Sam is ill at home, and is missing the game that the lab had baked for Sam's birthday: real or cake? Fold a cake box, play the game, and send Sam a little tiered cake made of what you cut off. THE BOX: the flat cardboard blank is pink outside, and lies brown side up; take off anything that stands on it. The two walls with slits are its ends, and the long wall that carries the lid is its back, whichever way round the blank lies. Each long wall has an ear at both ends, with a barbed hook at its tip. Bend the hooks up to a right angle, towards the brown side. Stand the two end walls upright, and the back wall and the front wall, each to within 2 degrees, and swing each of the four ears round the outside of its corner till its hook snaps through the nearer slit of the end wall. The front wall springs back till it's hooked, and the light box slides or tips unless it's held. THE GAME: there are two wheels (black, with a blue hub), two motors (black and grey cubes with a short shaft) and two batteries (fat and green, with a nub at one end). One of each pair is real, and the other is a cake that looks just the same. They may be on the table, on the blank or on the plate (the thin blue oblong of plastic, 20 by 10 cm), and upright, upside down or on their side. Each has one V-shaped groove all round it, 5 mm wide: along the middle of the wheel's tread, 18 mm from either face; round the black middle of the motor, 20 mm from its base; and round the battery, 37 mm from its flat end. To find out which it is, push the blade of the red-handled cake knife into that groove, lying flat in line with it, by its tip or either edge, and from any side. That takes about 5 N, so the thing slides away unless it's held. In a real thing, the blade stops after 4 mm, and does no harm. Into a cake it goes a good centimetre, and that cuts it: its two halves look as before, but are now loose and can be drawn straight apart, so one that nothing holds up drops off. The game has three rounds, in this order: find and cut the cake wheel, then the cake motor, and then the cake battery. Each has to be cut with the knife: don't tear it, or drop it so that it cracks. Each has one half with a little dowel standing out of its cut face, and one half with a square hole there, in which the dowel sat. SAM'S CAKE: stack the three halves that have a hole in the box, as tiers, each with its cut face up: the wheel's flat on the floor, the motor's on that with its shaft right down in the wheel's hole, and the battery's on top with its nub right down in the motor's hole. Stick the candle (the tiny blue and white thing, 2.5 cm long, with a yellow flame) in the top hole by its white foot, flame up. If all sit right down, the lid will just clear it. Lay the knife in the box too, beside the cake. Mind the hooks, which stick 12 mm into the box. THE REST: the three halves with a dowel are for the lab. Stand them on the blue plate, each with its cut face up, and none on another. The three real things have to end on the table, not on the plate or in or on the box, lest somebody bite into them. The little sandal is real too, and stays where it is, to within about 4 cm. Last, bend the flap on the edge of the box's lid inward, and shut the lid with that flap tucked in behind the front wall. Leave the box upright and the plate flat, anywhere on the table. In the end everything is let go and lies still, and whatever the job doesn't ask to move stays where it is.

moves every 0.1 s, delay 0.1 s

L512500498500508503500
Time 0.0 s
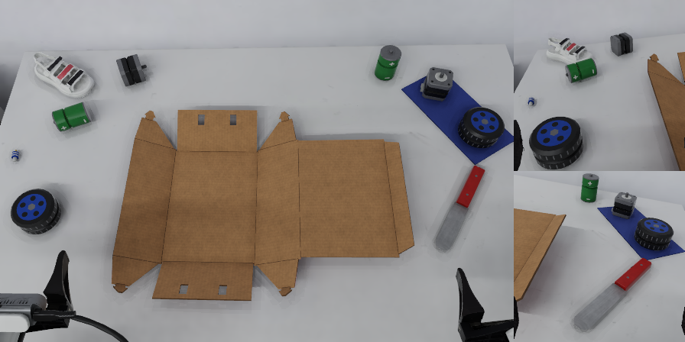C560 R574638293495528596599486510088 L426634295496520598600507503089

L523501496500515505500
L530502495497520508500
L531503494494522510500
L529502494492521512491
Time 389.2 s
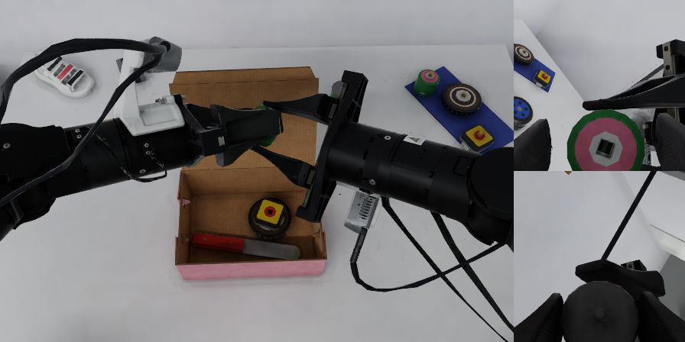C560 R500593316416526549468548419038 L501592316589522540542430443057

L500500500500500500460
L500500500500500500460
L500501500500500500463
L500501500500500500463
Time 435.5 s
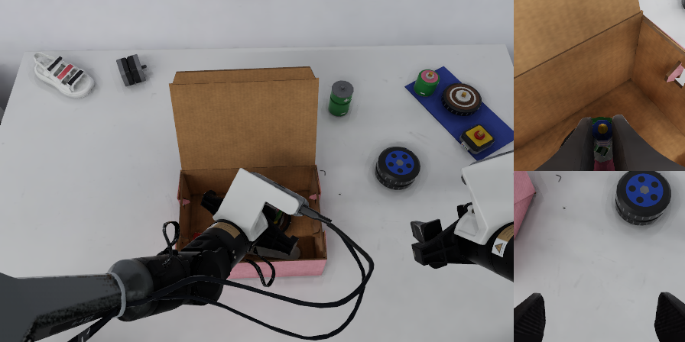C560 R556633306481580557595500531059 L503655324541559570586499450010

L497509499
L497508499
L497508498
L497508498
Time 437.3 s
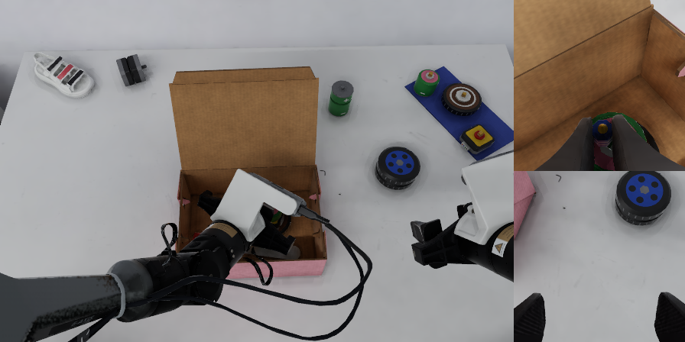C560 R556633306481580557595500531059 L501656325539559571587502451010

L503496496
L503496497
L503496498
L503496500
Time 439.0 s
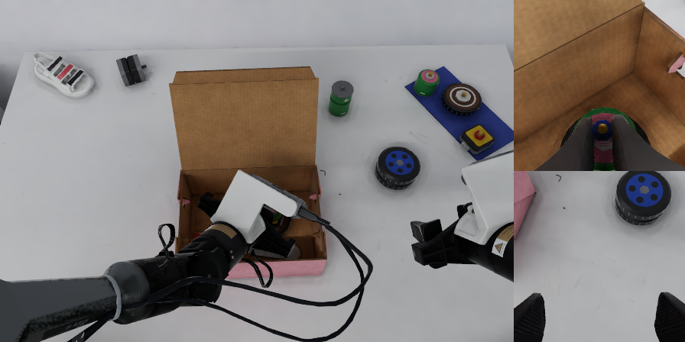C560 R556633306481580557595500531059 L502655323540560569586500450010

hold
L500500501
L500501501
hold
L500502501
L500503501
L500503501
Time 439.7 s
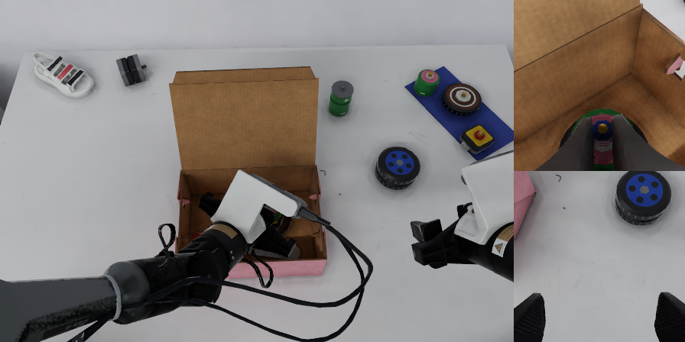C560 R556633306481580557595500531059 L502655323540560569586500450010

L499504501
L499505501
L499506501
L499506501
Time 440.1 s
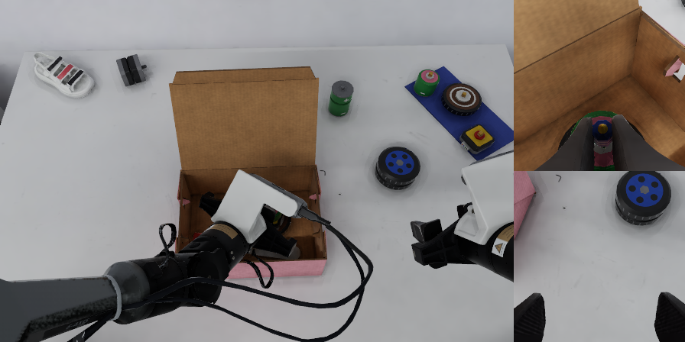C560 R556633306481580557595500531059 L502655323541560569586500450010

L499505501
L499504501
L499504501
L499504501
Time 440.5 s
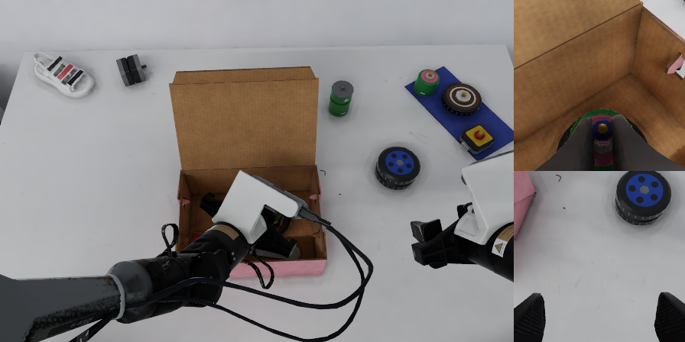C560 R556633306481580557595500531059 L502656323540560569586500450010

L499504501
L500504501
L500503501
L500503500
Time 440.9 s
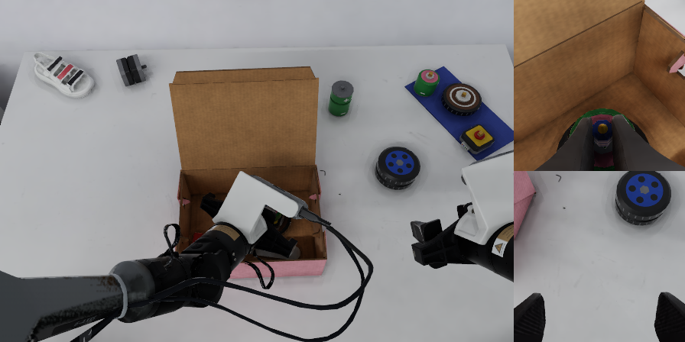C560 R556633306481580557595500531059 L503657324540560569587500450010

L500503500
L499503500
L500503500
L500503500
L499503500
L499503499
L500503499
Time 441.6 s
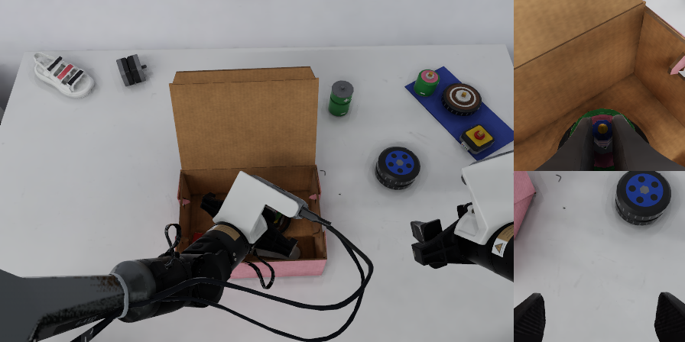C560 R556633306481580557595500531059 L503657324540559570587500450010

L499503499
L499502499
L499502499
L500502499
L500502499
R497500491505500504500 L499502499
R494499482510499508500 L499501499
R490498476514497512500 L499500498
R487497476516496515500 L499499498
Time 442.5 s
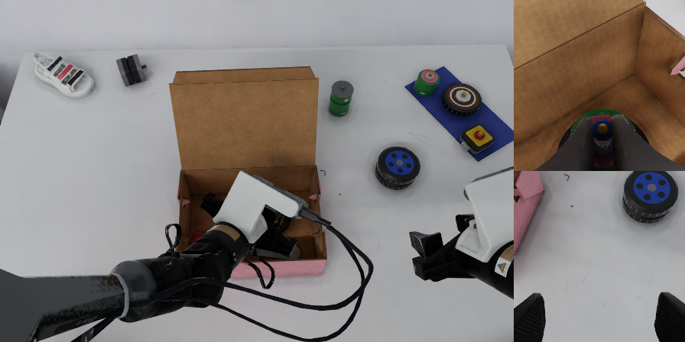C560 R555634302477576561594502533059 L503657324540559570587500450010

R483496477516494517489 L499499498499500500517
R480495478516493519489 L500499498499500500517
R478494479515492520486 L500499498499500500512
R476493479514490520491 L501500497
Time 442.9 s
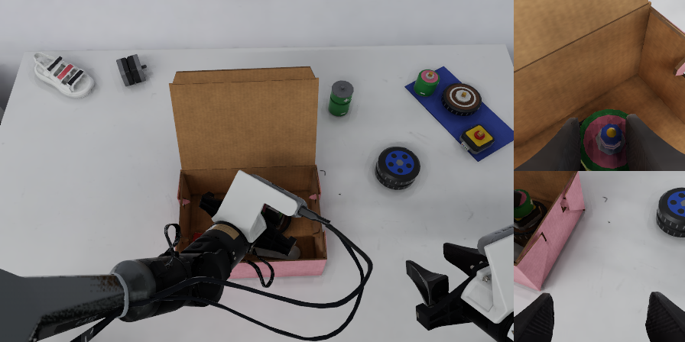C560 R550634293461559570590510542047 L502657324539559570587501451025

R472494479510488520487 L502500497
R468495478507486520491 L502499497
R464495479502485519487 L499492492
R461495480498485518491 L497484488
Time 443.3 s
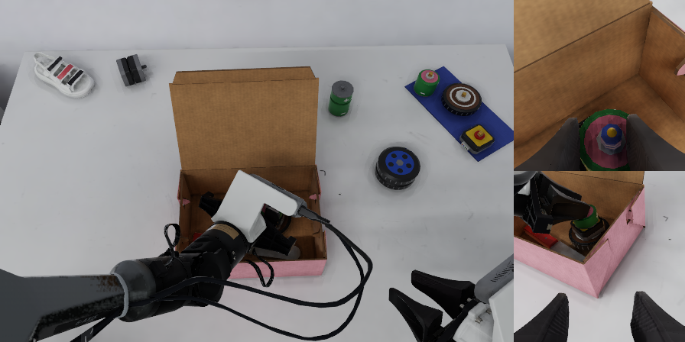C560 R541635285439543567579522557030 L502657324539560570587501451025

R471493488497490513495 L496484490
R470497492494493510491 L494480494
R465500494491493507491 L494478494
R464500495491494506500 L494479493
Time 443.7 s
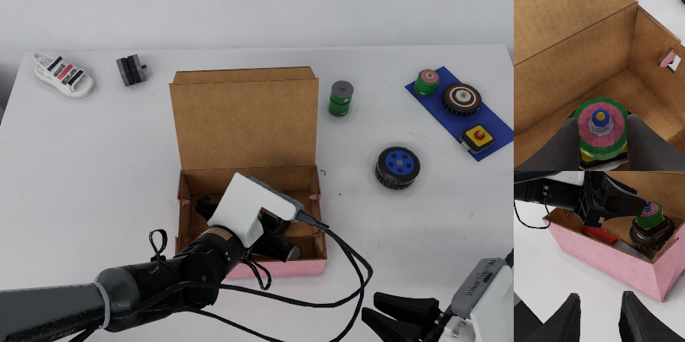C560 R531636279425539554566534567018 L501653320540561568587500450025

R462501498490496506493 L495477497502500496500
R459500502490498507493 L496474501502501494500
R455501503490498507500 L497471504502502492500
R466496504493499507500 L498478504502502494500
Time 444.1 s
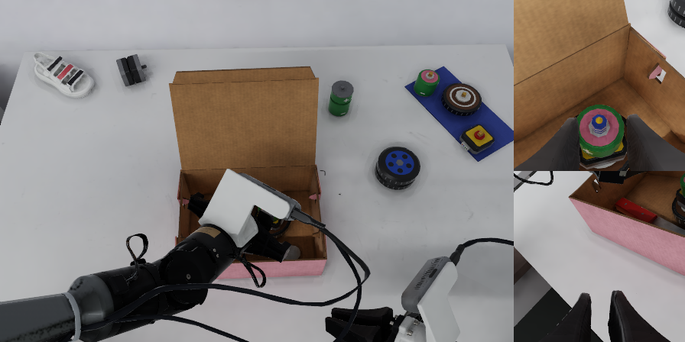C560 R519640277422545543561544565008 L500646319543559569586497449025

R467499507495500507493 L498472506503502493500
R465505511495502506493 L497464508503503491500
R460507515493504507500 L497454509504503489500
R469501512496503507500 L499463508504502491500
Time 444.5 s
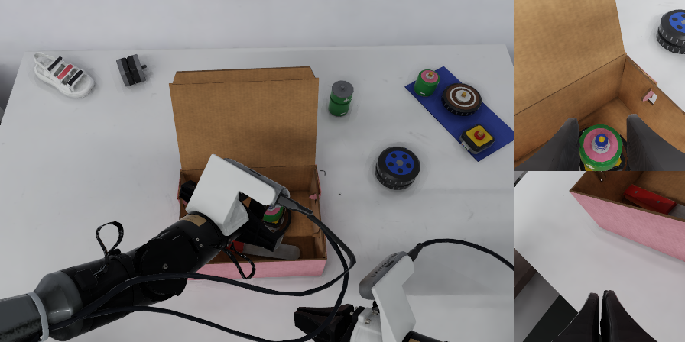C560 R510646279422549540562551559000 L499638320549554568584491446025

R473502517497506508500 L499461509505502493494
R474507522497508509500 L498458511505502493494
R473512527496510510500 L497451513506502492500
R479503521498508510500 L498462510504501494500
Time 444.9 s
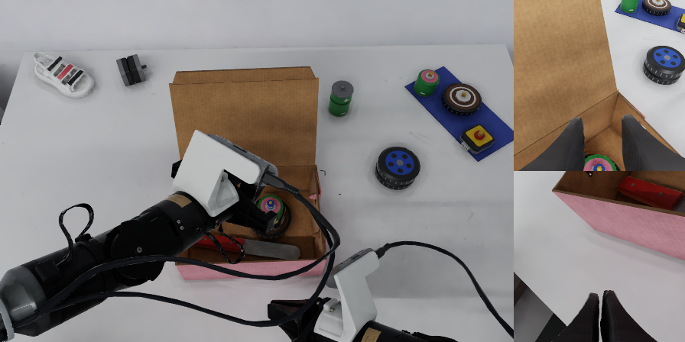C560 R502653283424551541565556552000 L499626322555548568581487443020

R485498520499508509500 L497463511504501495500
R489497521500508509500 L496459513505502495500
R489499524500509509500 L495452515506502494500
R491494520501507509500 L496462511505501495500
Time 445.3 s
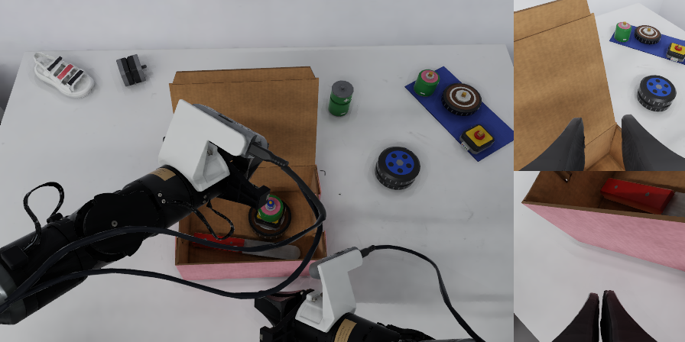C560 R498659288426551544567559544000 L498616326559542569579485441020

R493488514502505508500 L495462513505501497492
R495484510502503507500 L494460516505500497492
R496483508503502507500 L493454519505500496500
R496483507503502507500 L494464514504500497500
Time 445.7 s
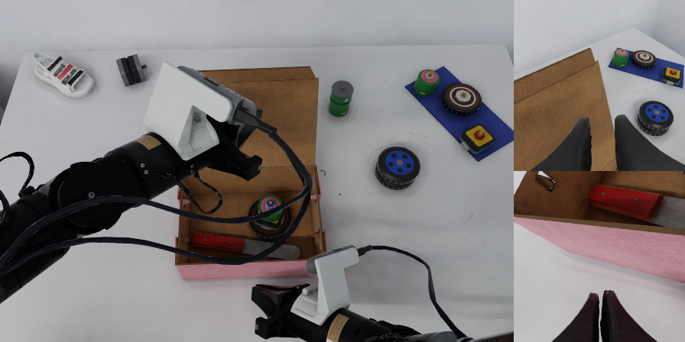C560 R497661290427550546568561541000 L497604330562537569577487438012

R495484507503502506500 L492468519503499498500
R496486505502501505500 L490468526503497500500
R497489504502501504500 L488464532503496500500
R499492503501501503500 L490473524502496499500
